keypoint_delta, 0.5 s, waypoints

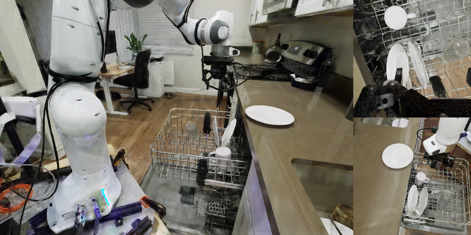R 203 275 843, 0 100 -2, -90 1 43, 89. Camera 580, 0 45 89, 100 0 0

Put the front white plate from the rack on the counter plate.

R541608595493507530477493483
